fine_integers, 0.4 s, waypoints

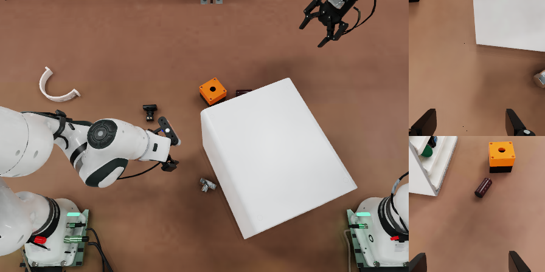R 576 -322 207, -31 48 -82, 84 55 0, 89. L 205 151 96, 18 -31 -93, -87 -50 0, 77. Camera -112 18 1019, 38 2 -93, 0 -100 -2
57611,-32238,20699,-12230,-22687,-3871,8901,20521,15094,9632,25264,-14622,4737,7734

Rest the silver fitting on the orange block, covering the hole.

57596,-32235,20698,-12230,-22687,-3862,8936,13394,10705,9682,24101,-15249,5486,8293
